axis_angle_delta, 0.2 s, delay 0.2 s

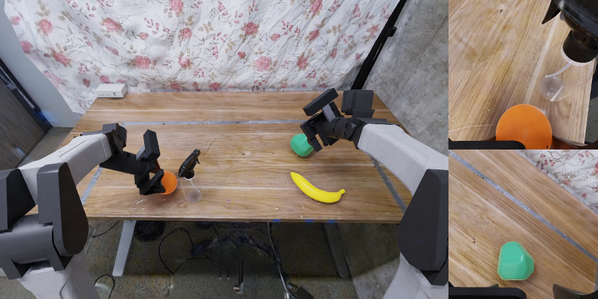R 539 -287 139, 78 17 -60, 46 -80 38, 72. L 420 237 56, 25 -66 -71, -94 -34 -2, 69. Camera 19 23 632, 68 1 -73, 0 -100 -1

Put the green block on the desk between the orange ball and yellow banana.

right position: 0.4 0.2 -1.1; rotation: 0.41 0.77 0.49 0.4; gripper: 7.2
left position: -0.2 -0.2 -0.6; rotation: -0.57 0.81 -0.10 1.4; gripper: 4.4
